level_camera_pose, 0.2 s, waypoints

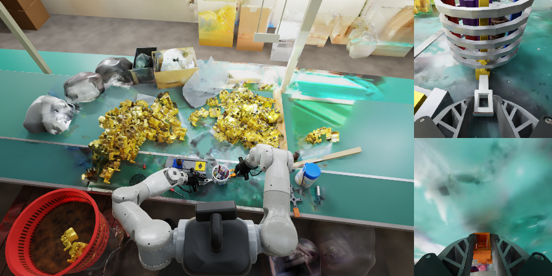R 160 1286 564, -46 88 -9, 18 -1 -98, 19. L -18 1298 529, 78 61 15, 20 0 -98, 22. Camera 1310, -1 84 54, 100 1 0
R540821391454588491518499402019 L496824382578561515520500402022

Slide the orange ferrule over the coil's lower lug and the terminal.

R539821391454588491518500402000 L496824382578561515520500402000
